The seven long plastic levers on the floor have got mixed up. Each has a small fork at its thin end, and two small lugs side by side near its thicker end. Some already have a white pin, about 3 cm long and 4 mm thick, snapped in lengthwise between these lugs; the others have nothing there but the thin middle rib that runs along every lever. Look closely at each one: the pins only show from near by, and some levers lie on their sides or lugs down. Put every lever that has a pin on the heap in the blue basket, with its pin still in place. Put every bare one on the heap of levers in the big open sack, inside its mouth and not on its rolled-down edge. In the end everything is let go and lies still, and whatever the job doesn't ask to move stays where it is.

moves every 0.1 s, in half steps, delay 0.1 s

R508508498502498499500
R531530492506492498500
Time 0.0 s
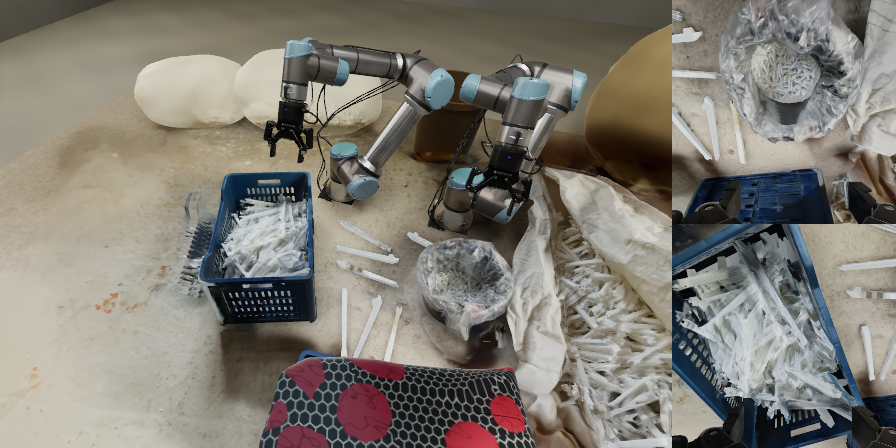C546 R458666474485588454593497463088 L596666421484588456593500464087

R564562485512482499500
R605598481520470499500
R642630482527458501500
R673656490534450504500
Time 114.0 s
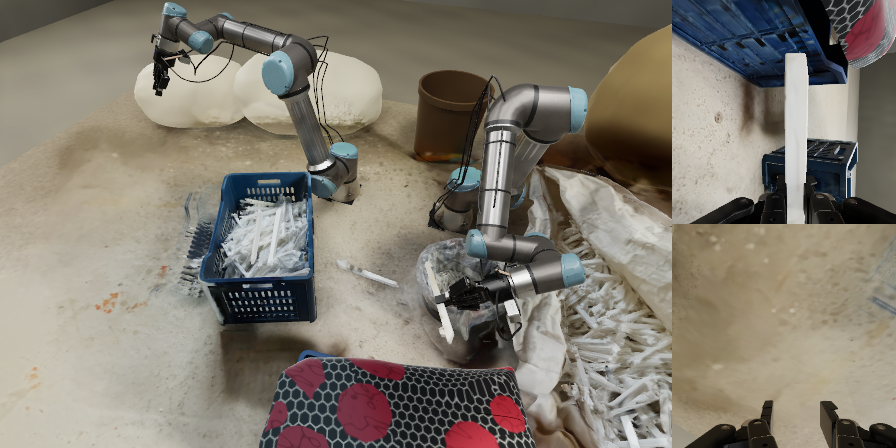C546 R318671595454587484548510413042 L562704379410544500456410500016

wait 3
L505502495499500496490
L519506485499498488490
L542512471497494474490
L573514456495490458490
L609516451496490443490
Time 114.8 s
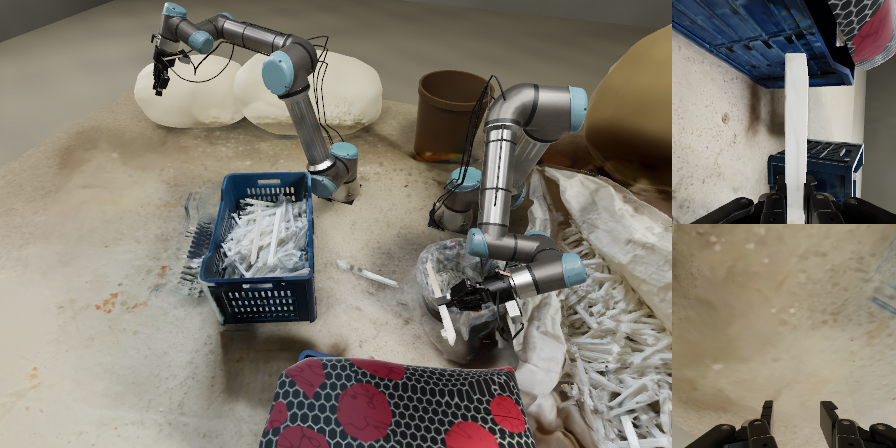C546 R318671595454587484548510413042 L565705377413550498450413499016

L645512454494490429490
L678504468496492420490
L705490486498496414490
L721474509502500413490
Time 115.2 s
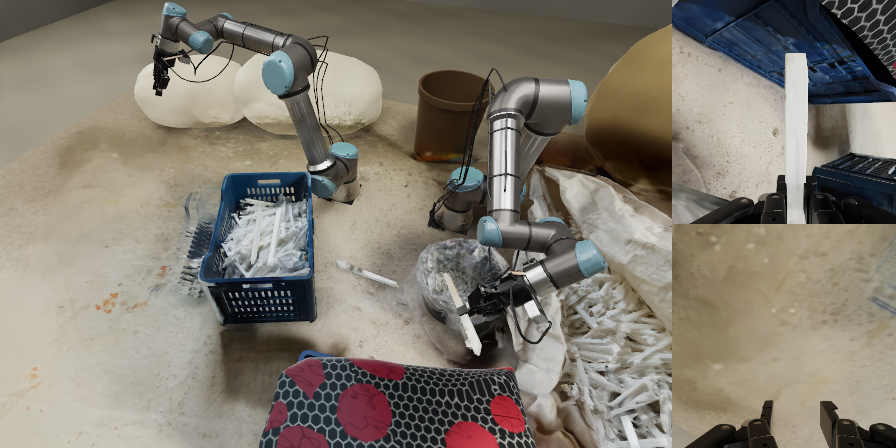C546 R318671595454587484548510413042 L579707372429570494430429498016

L724460529505504414490
L712450544507508422490
L684446549508508434490
L642454544508508450490
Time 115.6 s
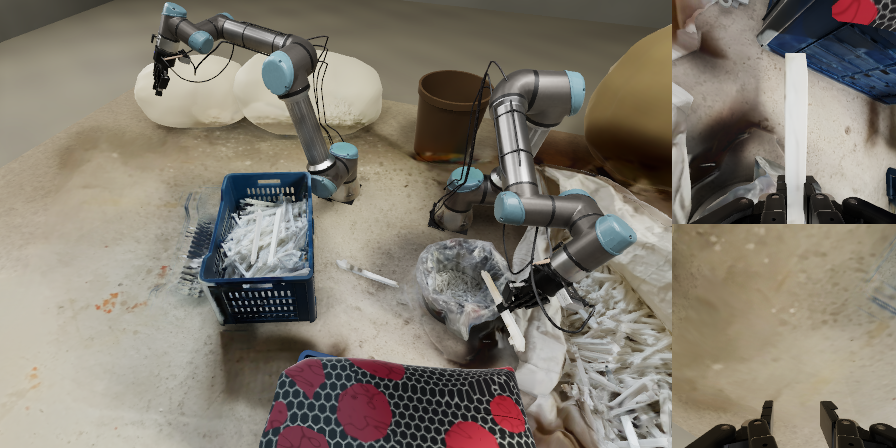C546 R318671595454587484548510413042 L605704374458590496410457498016

L593466532506506467490
L554478519503504481490
L527486509502502491490
L513492503
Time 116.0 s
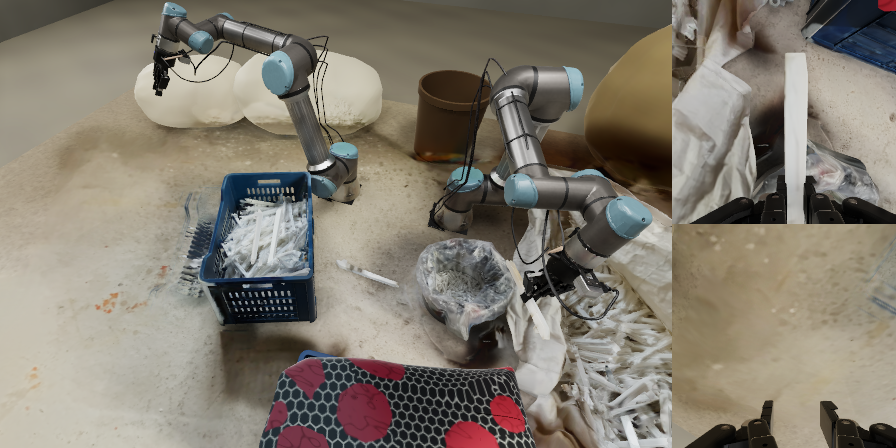C546 R318671595454587484548510413042 L619700378473596499404473499016

L506494500
L504496499
hold
hold
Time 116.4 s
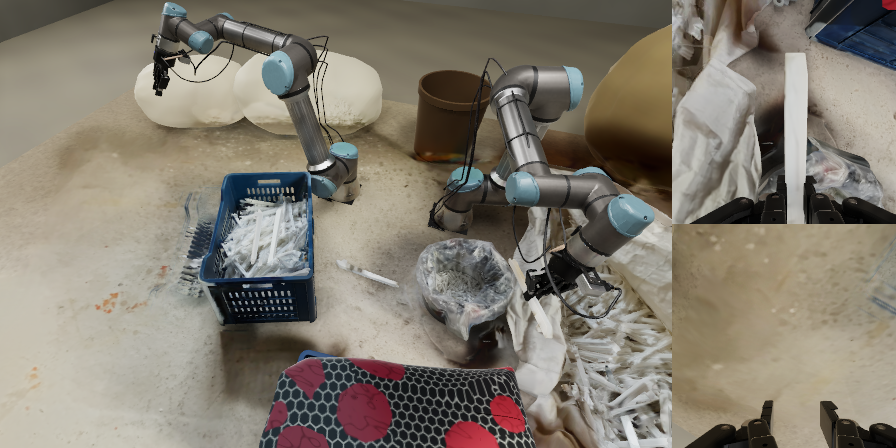C546 R318671595454587484548510413042 L620699379474597500403474500016

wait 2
L508504483499502496490
L535514443497504490490
L577530383494508479490
L629554320494512469490
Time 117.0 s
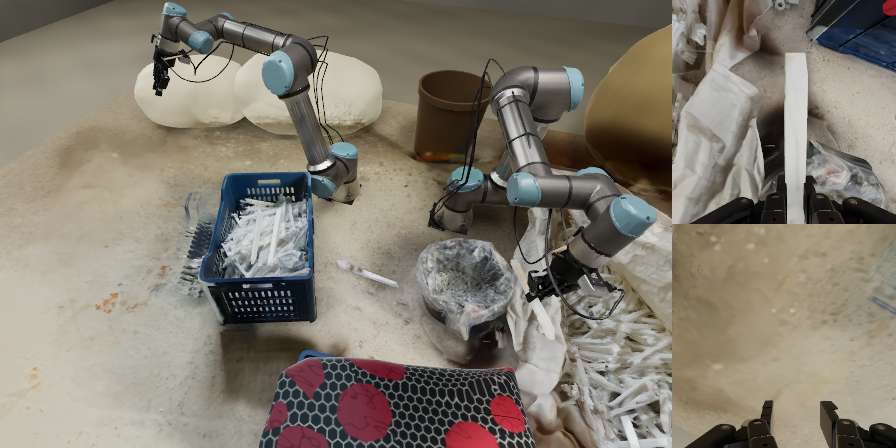C546 R318671595454587484548510413042 L621699376475597499403475501016

L678580270493516458490
L651572310495512464490
L681594298496514460490
L635574358498510469490
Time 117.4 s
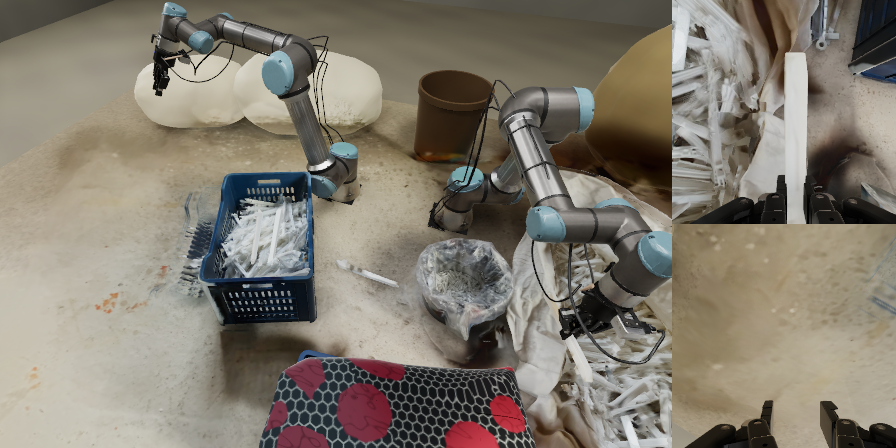C546 R318671595454587484548510413042 L638706353489599497401490506016

L662592344500512467490
L677606347501514465490
L644588380503512470490
L643592391503510472490
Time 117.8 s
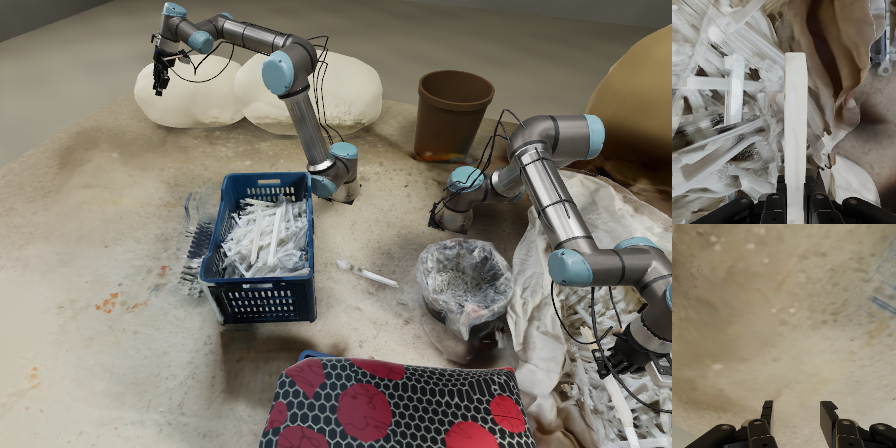C546 R318671595454587484548510413042 L657716334503600497401504511016

L613576419503508479490
L581556446502506485490
L551536466501504489490
L527522483500502494490
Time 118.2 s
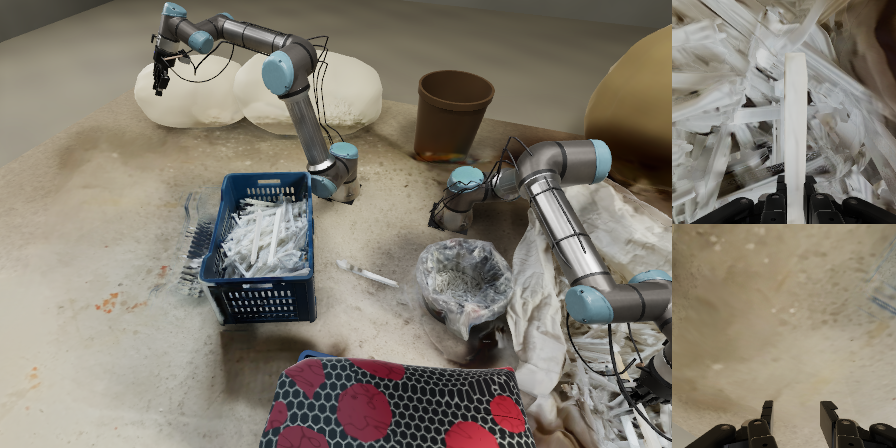C546 R318671595454587484548510413042 L672725323513599497402513515016

L512512491
L505508497
L501506498
L500504500
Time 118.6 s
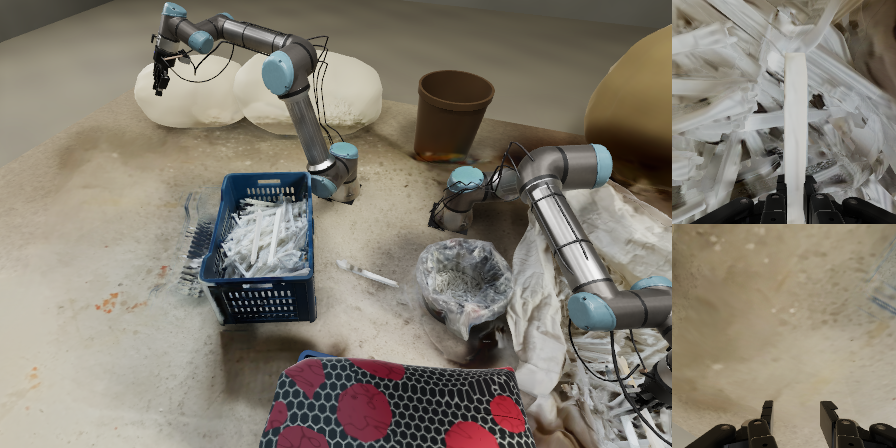C546 R318671595454587484548510413042 L674727322515599497402515516016

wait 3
L498512501
L498524501
L498536501
L500542500
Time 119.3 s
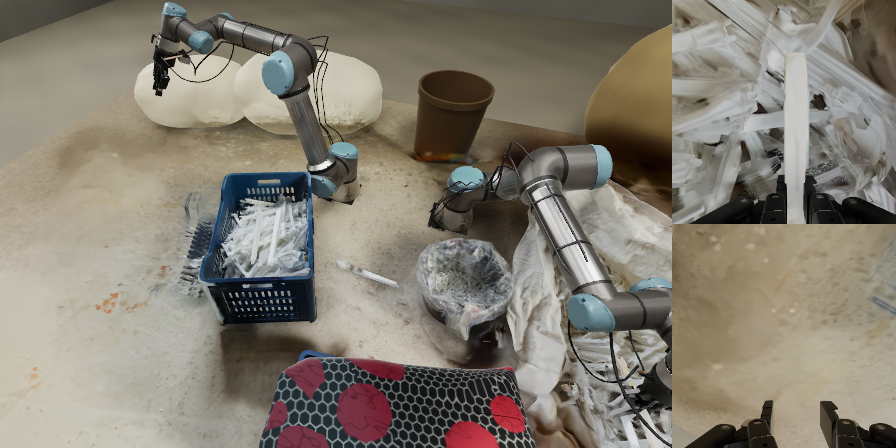C546 R318671595454587484548510413042 L674729322515599497402515516016

L500540500
L500536500
L500530500
L500526500
